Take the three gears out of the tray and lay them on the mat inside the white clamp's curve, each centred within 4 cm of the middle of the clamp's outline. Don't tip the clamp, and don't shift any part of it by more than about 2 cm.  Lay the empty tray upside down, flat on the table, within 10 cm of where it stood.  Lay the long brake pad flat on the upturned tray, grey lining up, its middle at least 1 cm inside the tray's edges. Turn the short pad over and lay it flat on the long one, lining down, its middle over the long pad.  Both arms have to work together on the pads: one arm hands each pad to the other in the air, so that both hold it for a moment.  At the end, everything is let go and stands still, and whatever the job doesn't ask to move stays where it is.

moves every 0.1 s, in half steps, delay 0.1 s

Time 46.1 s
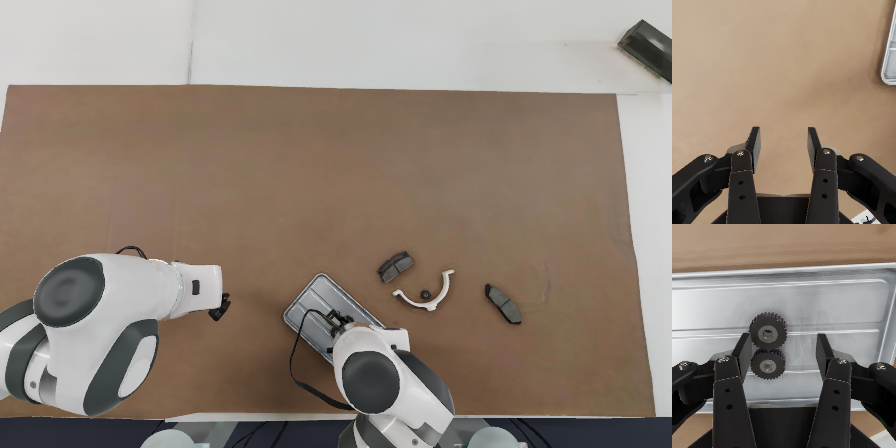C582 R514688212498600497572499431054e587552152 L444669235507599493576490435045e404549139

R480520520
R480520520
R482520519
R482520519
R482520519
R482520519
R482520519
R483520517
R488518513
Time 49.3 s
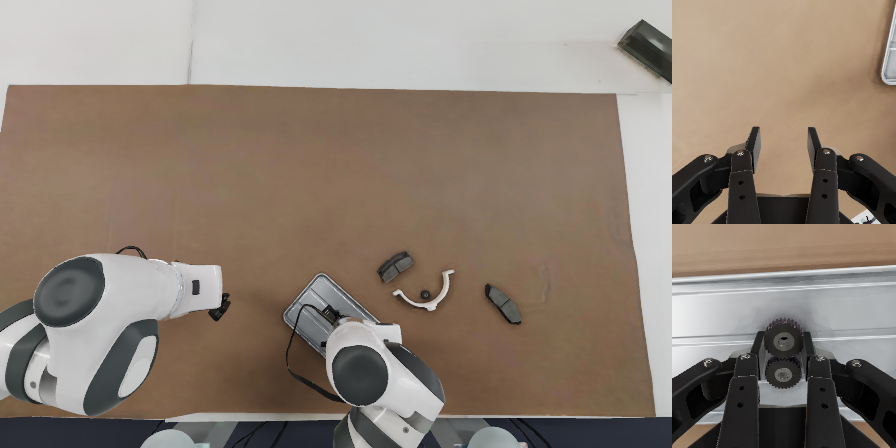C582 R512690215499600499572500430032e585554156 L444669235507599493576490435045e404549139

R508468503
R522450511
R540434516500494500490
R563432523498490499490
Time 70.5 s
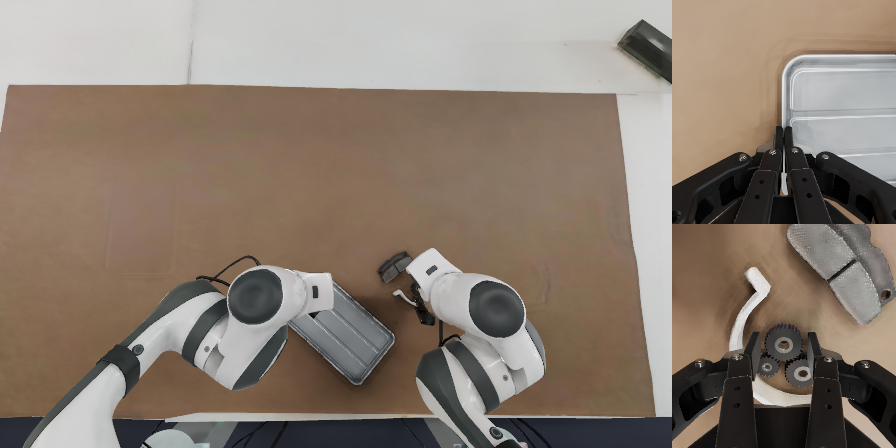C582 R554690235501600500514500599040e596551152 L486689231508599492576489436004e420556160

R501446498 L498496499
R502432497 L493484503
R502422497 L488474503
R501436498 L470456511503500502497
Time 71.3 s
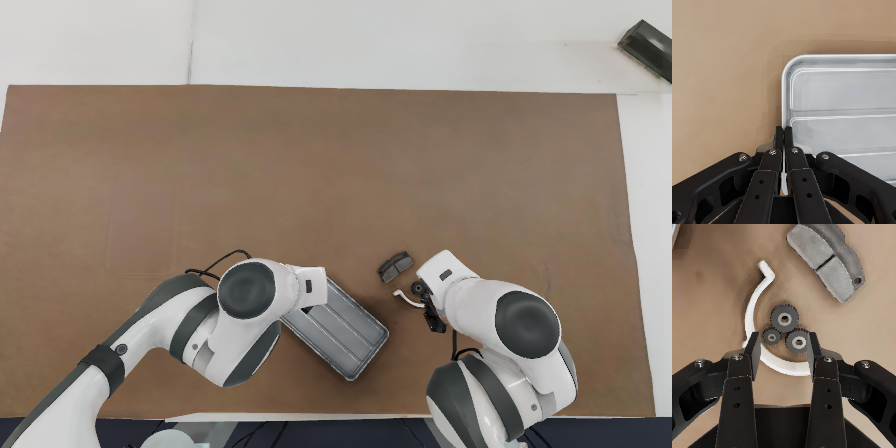C582 R555676235501600501514499599040e598548141 L481684235504600494576493436004e418555158

R495500504 L420408512519496518497
R497500505 L417412507520496520497
R497500505 L417416502520496520497
R497500505 L416420501520496520497
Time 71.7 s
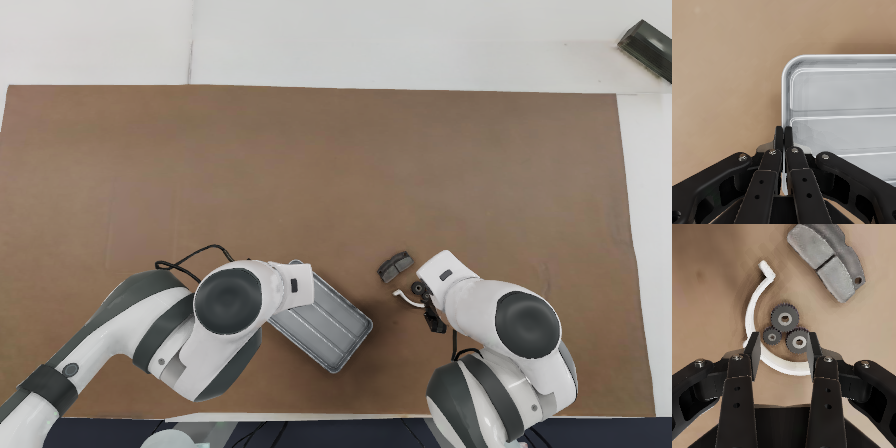C582 R555676235501600501514499599040e598548141 L471673239495600502577505437004e414552151

R497500505 L414422500521496522497
R497500505 L412422499521496522497
R495500507 L414422497523496523497
R494500508 L415420496523496523497
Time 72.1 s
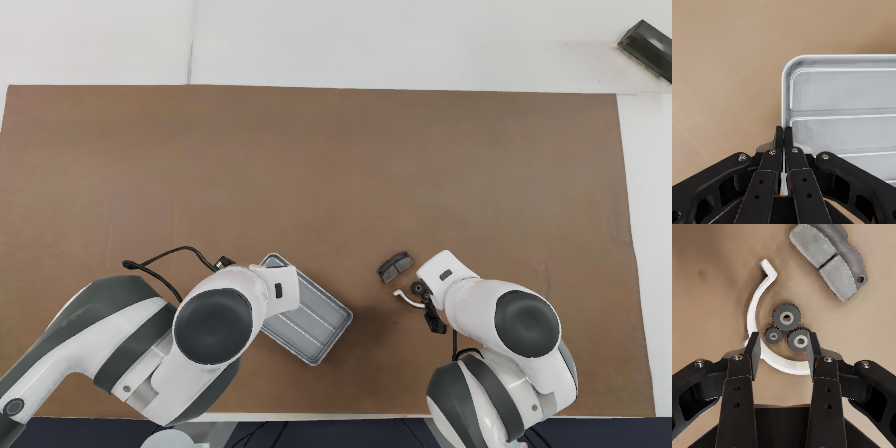C582 R555676234501600500514500599040e598548141 L459661243481597512577522440004e410550143

R494502508 L416420494524496525497
R495506507 L417420492523496526497
R497508505 L417422492525496527497
R498510503 L418422491526496529497
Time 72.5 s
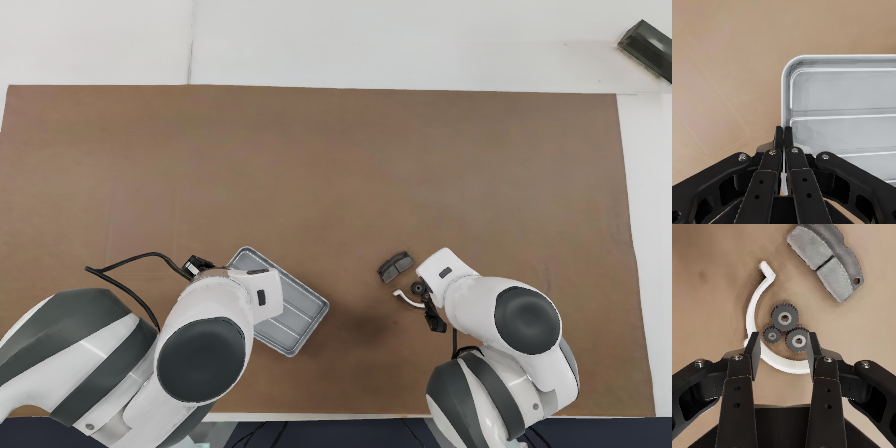C582 R554675235501600500514500599040e598548142 L450652245470593520575536445004e407549137

R498508503 L418422491527496531497
R498508503 L417422489527496534497
R498506503 L418422488527496534497
R500502503 L418424488528496537497
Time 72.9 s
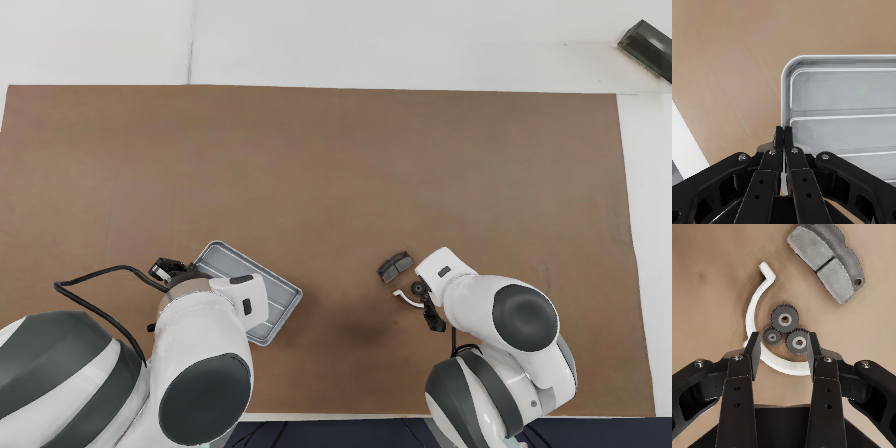C582 R554676235501600499514500599040e598549142 L438640247452582531568557454004e405549131

R503500502 L416424487531496539497
R520494500500504497500 L417428485531496542497
R536488498498508496500 L418432483532496545497
R561484494494520488525 L421438483531496547497
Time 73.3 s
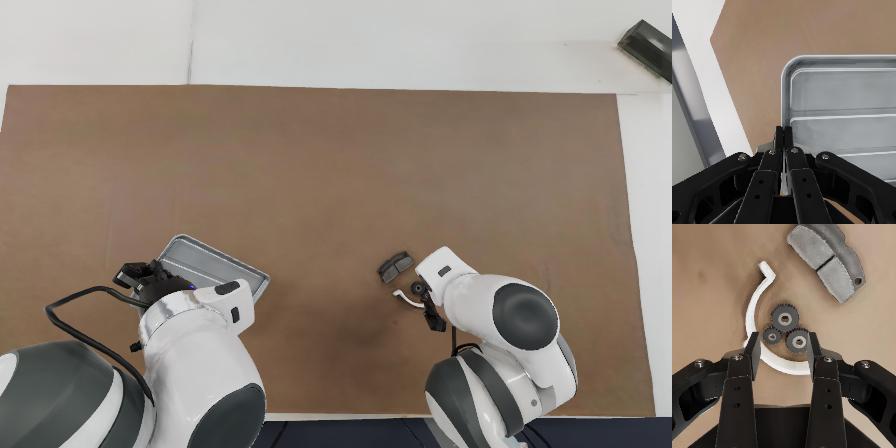C582 R556676235502600498515501599040e598549142 L427630248436566540556575465004e405549127

R583480491493528483525 L424444483531496549497
R597480488492538477524 L428452483531496549497
R607482488492544470511 L433460484531496549497
R611488489493546465500 L436470486528494550497
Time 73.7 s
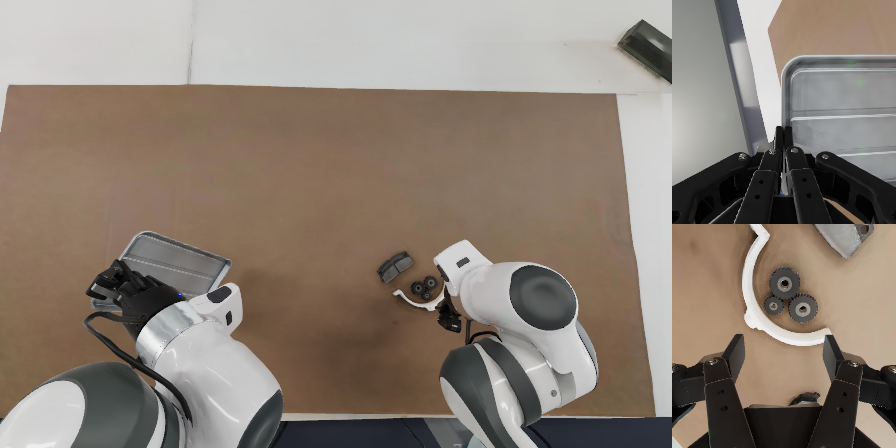C582 R565675233506599491528507596065e599549143 L418624248423545545539589478004e407549125

R611494489493546465500 L441480490527494551497
R610502490493546465500 L445496498526494550497
R608510494491548464500 L450512504524494552497
R606520497490548463500 L453526508523494551497
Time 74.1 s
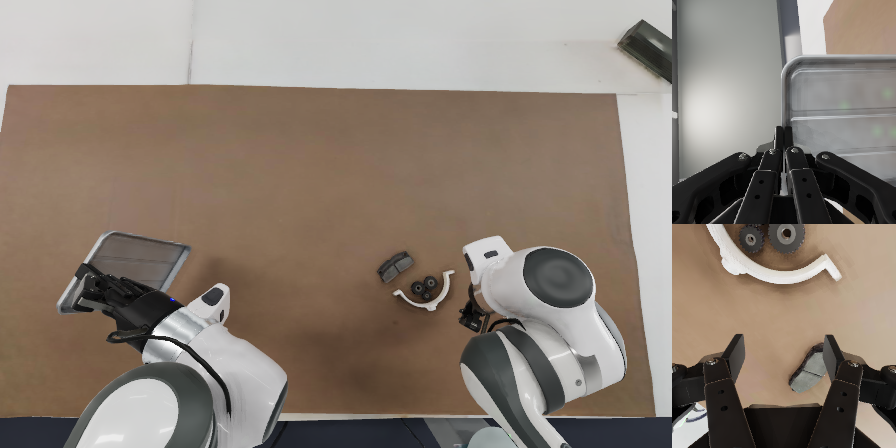C582 R582674230518596479553508585065e600549144 L409620247412513546513599496004e410549130

R602530499490546463500 L455536512521494550497
R594546503490542466500 L448542517517496542497
R584556506492536470500 L445544522513496534497
R563546508495526477500 L454532516508498523497
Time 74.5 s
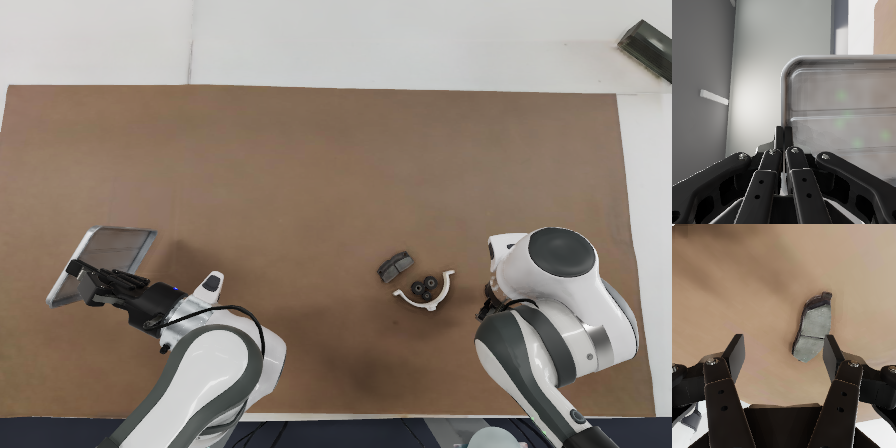C582 R593678228524592469569506572065e601550149 L402624249411491544493600506004e413551143

R547542509498516482500 L456524513504498515497
R535534510502510484500 L460514511500500510497
R530530509503506485500 L460508511500500507497
R527526510505504486500 L463506508
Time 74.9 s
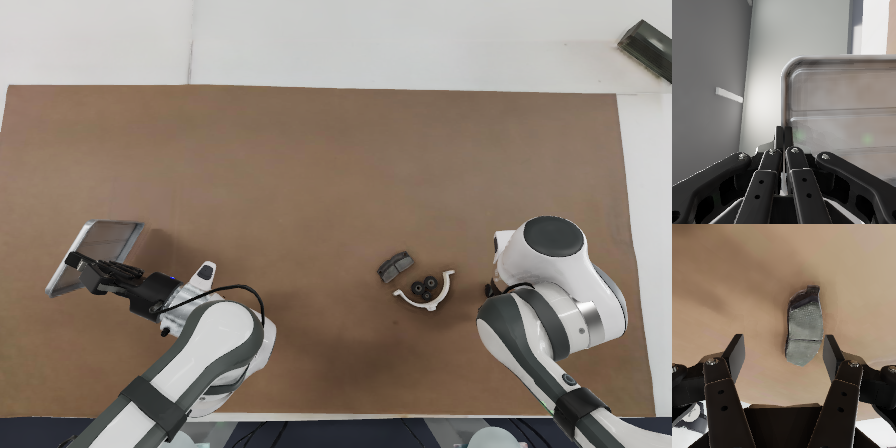C582 R598684227525589463576506565065e601552157 L396630252411484543487599509004e414553153

R525524513507502487500 L469512505
R521522515507502487500 L476518503
R520522514508500489500 L480522500
R518522516507500490500 L480522500
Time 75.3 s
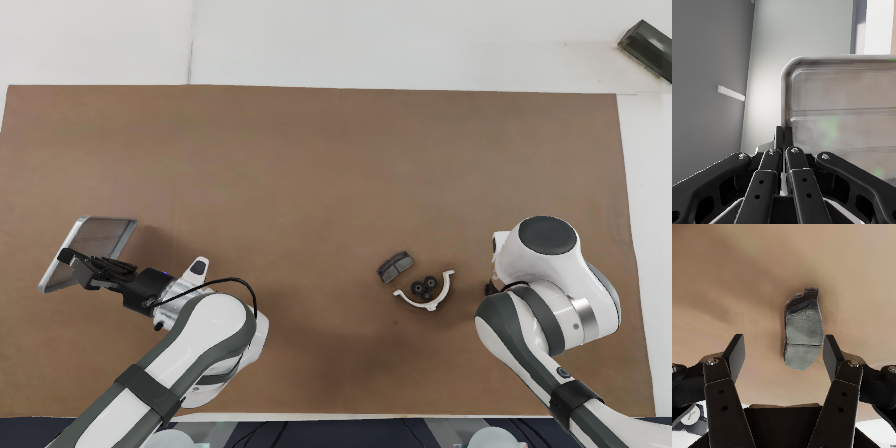C582 R599687227526589461577506564065e601552159 L393631253411483542486599509004e414553155

R518520516507500490500 L483518500
R520522514507500490500 L484516498
R520522514507500490500 L487514498
R520520514508500489500 L488510496
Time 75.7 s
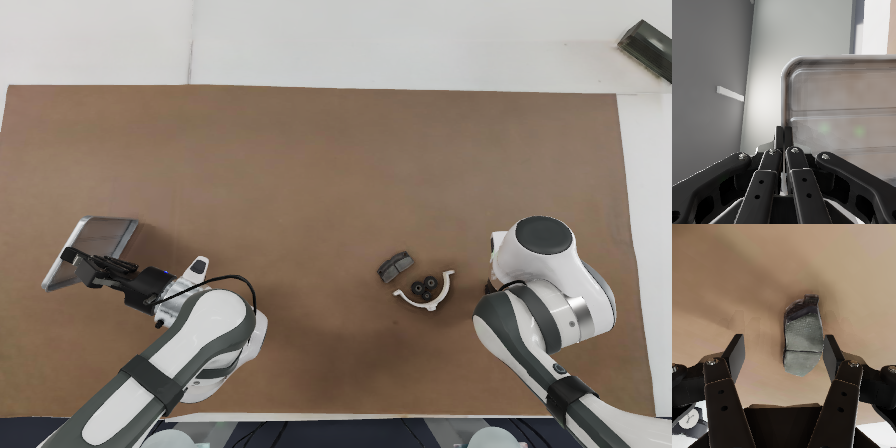C582 R599688227526589461576506564065e601553160 L392633254411483542486599509004e414554157

R518516513508500489500 L490508497
R518514513507500490500 L490504497
R518510513507500490500 L490502497
R518510513507500490500 L488500496
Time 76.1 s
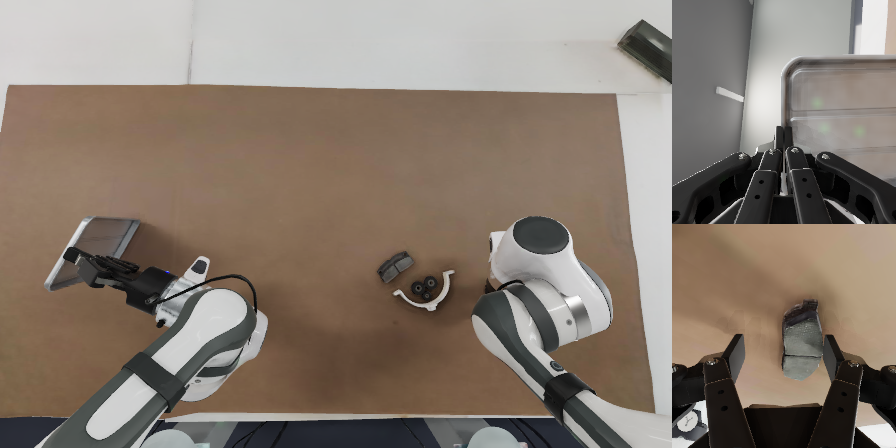C582 R600690227526588461577506564065e601553161 L392634254411483542486599509004e414554158

R518510513507500490500 L488500496
R518510513507500490500 L489500495
R518510513507500490500 L492502494
R517510514507500490500 L493502495
R513508509506500492500 L495502494
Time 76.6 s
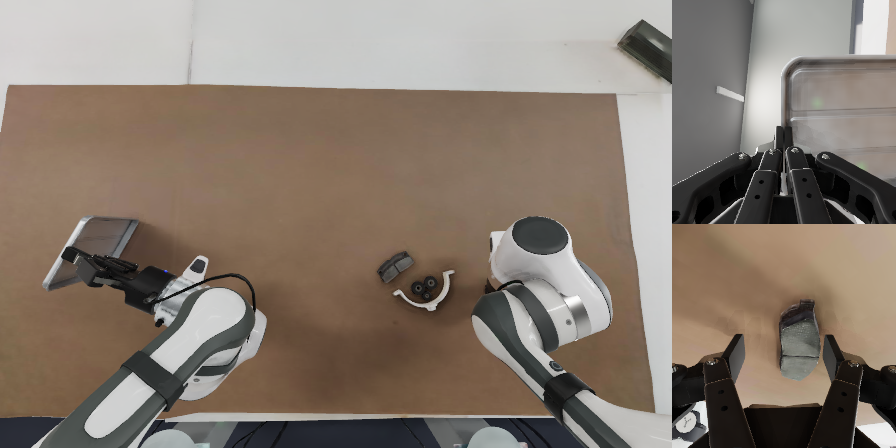C582 R600690228527588462577504564065e601553161 L391634254411483542486599509004e414554158

R508506506503500495500 L495502494
R507504505 L495500494
R507502505 L495500494
R505502503 L495500494
R505502503 L495500494
R505502503 L495500494
R505502503 L493500495
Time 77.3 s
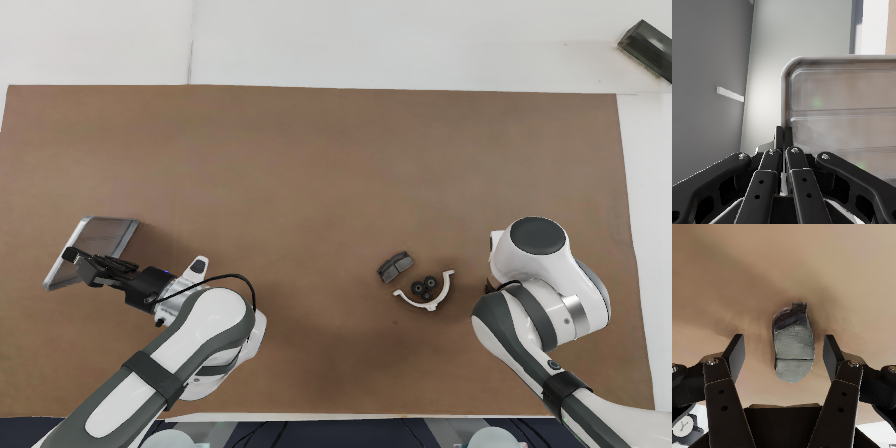C582 R601691228528588463577502564065e601554162 L391635254411483542486599509004e414554158

R505502503 L495498497
R503502502 L498498496
L500496497
L501496498
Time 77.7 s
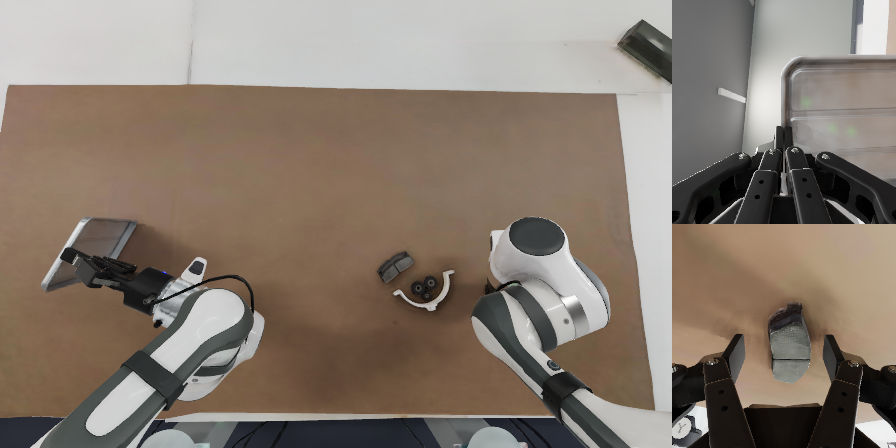C582 R602691229529588464577501564065e601554162 L390635254411483543485598508004e414554158

L501496498
L501496498
L501496498
L502496497500500500540
L502496497498500499540
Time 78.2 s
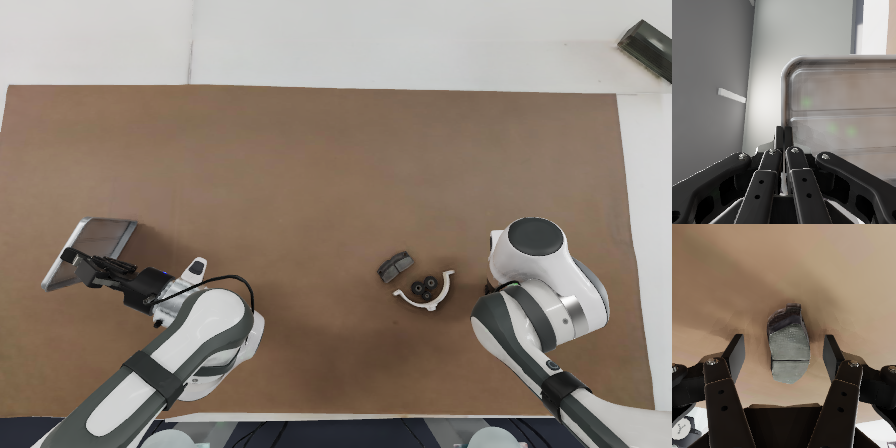C582 R602691229530588464577500564065e601554162 L391635254411483543485598508004e414554158

L501496496500500497540
L500498497498500496532
L509502491495500489518
L517506487492500484505
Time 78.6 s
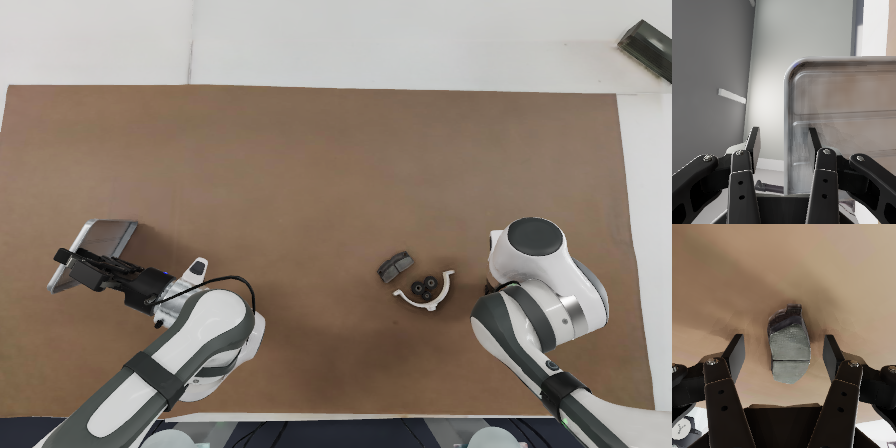C582 R602691229530588464577500564065e601554162 L391635254411483543485598508048e414554158

L539518474485498472500
L556526459479496460500
L550516464482496467500
L557518465481498464500
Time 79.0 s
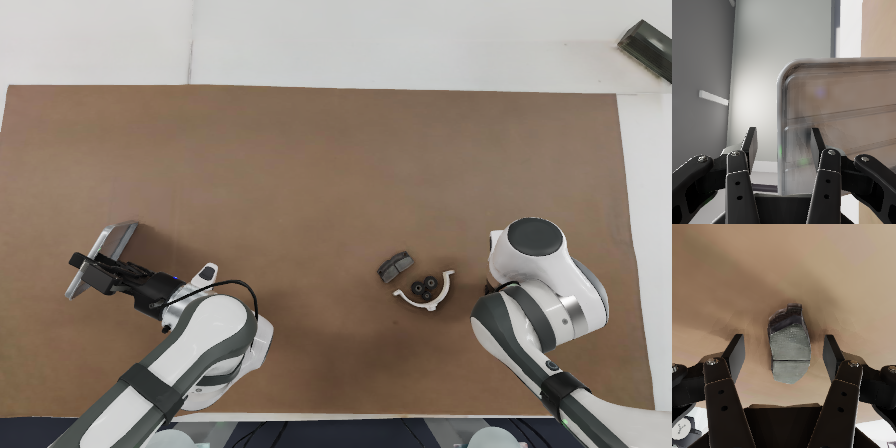C582 R602691229530588464577501564065e601554162 L396639251410495544496600504050e414553154

L561530463479498460500
L552532466480498466500
L556540466480498463500
L557550465478498462500
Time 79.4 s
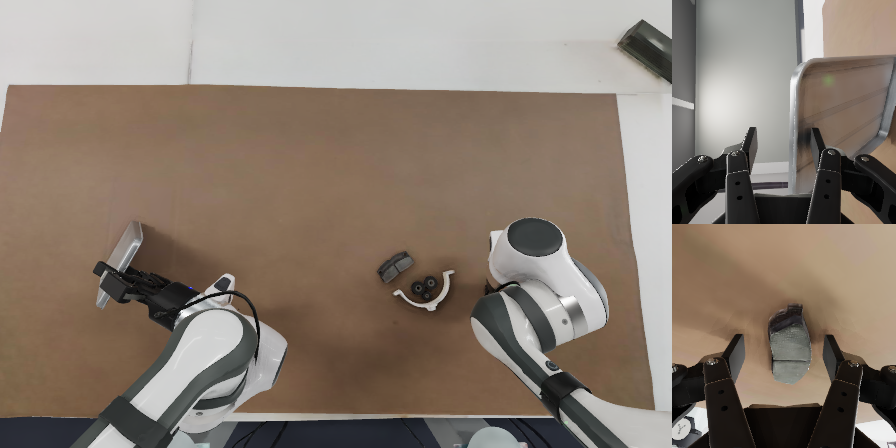C582 R602691229530588464577501564065e601554162 L405645247411514544514599495050e414551147

L548544471480498466500
R500498500500500500460 L550550472480498466500
R500498500500500500460 L551558473480498463500
R500498500500500500460 L549558473481498464500
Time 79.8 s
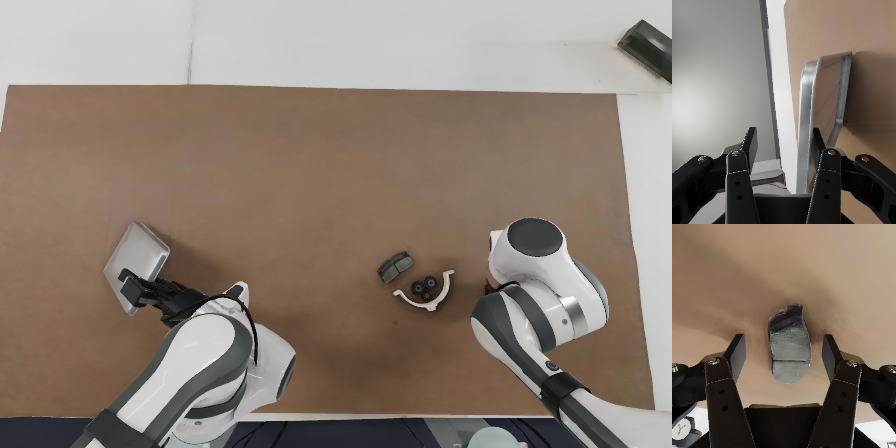C582 R602691229530588464577501564056e601554162 L411653244414530542527596488050e414551145

R500498500500500500460 L546564477480498466500
R498498499500500500465 L543570477482500467500
R497498498500500500465 L542582476480500466500
R498498499500500500465 L532566479484498474500
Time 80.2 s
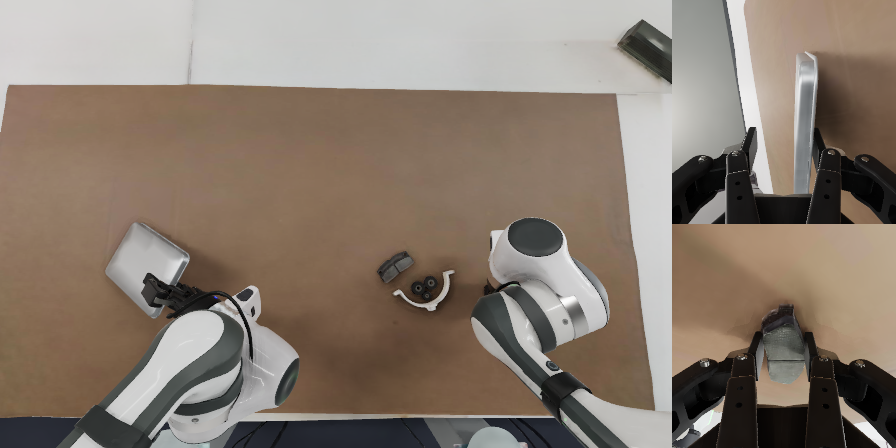C582 R602691229530588464577500564035e601554162 L417663241420545540542589482050e414551145

R497484498 L528572481487498481500
R494470498 L529584484489498485500
R493462500 L530592482490496486500
R479440502500502500490 L528586485494496488500
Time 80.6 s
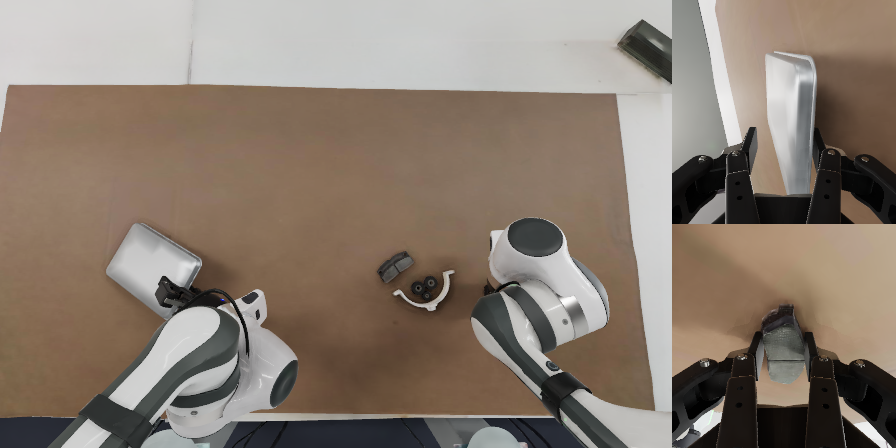C582 R602691229530588464577500564035e601554161 L420671239424553538548585477050e414551147

R468420504500506500490 L526576491496496492500
R447414509499518502490 L533556494497498493500
R429416510498530503490 L544540497
R419428513498542503490 L556524494
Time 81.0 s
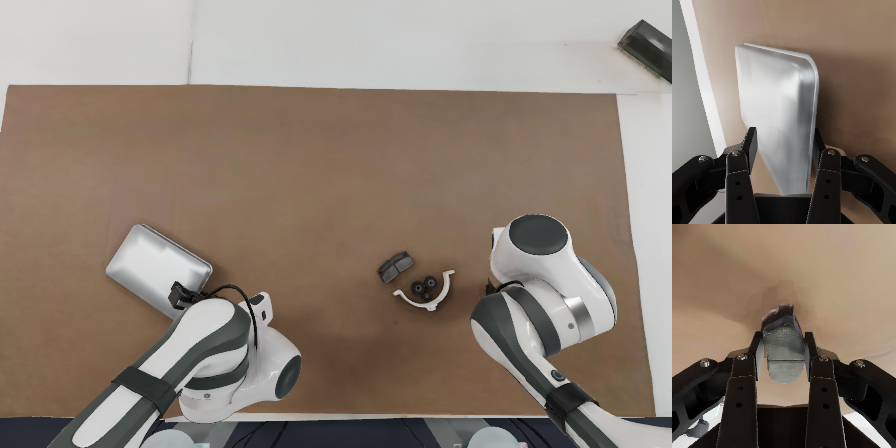C582 R599684230530588464579498561035e601552159 L421682236425556535550583475050e415553154

R415440516497550505490 L566512491
R411452518497554505490 L567500486502492494520
R410460519495556507490 L566492483501484491520
R408466522495558507490 L558480487500472483519
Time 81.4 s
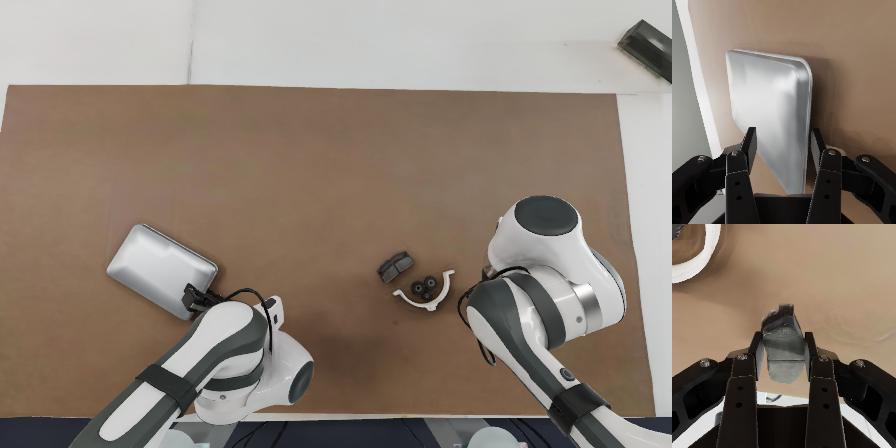C582 R589676232521589460591497541035e600552158 L428683234426557536551582475058e417554156

R405472523493558507490 L552474493499462474505
R404474525493558507490 L547468499499454470500
R403476526493556507490 L543462506499452467500
R401476525493556507490 L541458512500450466500
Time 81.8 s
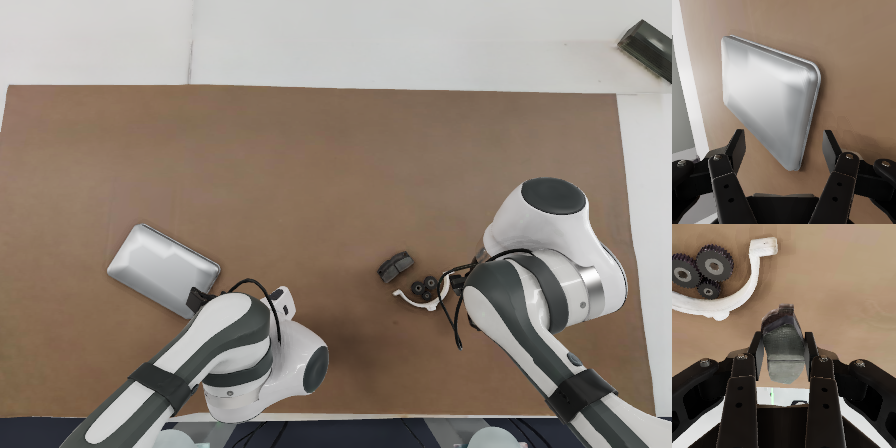C582 R578672234508590457599497512035e599553160 L434679233427564525562577486070e417554156

R401474525494556508490 L541456515500450463500
R399474524494556508490 L541454515500450463500
R401474525494556508490 L544454514500450463500
R400474527496556509490 L546454515501452464500
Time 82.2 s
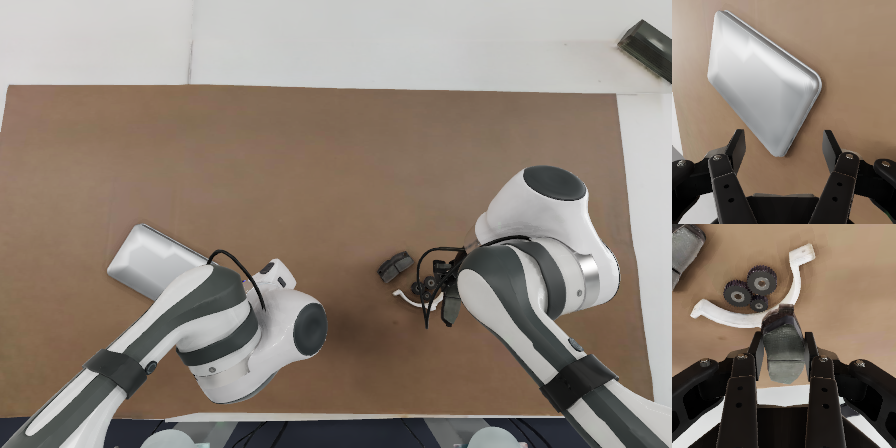C582 R566671237496590456599497483035e598554162 L438674236434575508575566503070e416554157

R399476528496556509490 L549456518501452464500
R399478528497556510490 L552456517501450464500
R397480530497556510490 L552456517501450464500
R399480531499556509490 L552458520501450464500
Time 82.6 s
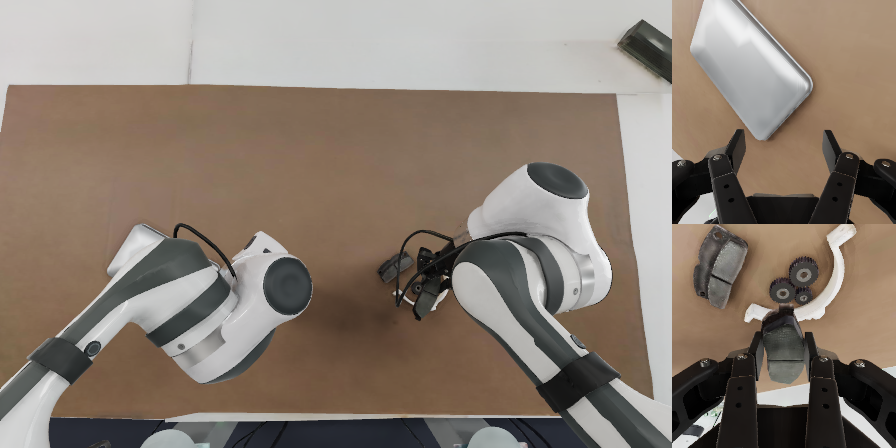C582 R553669240481590460588497452035e597554162 L443668240449586493582551525070e414554158

R399480528497556508490 L553458523501450464500
R400480527499556509490 L554460524500450463500
R399482524497556510490 L556460525500450463500
R402482523497556510490 L559462527500450463500
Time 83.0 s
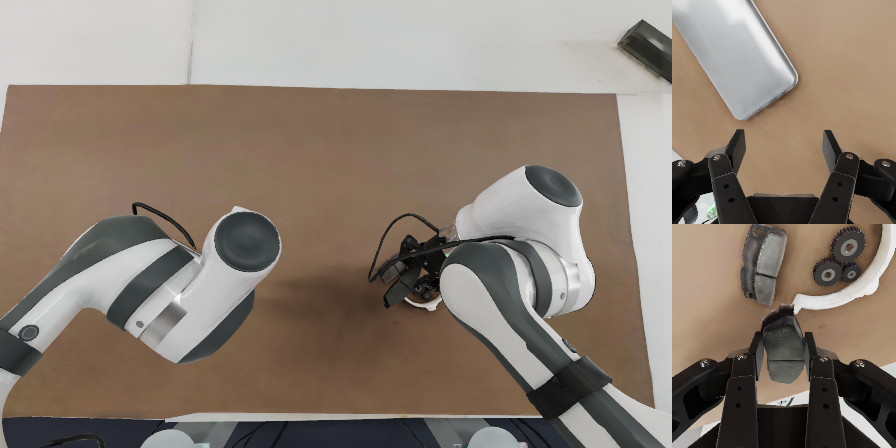C582 R542667243472590467573498432035e596554162 L447663243464592484581540543070e413554158

R404484520499556509490 L561462529500450463500
R406484519499556509490 L562464530500450463500
R404482517499556509490 L563464533500450463500
R405480516499556509490 L563466535502450462500
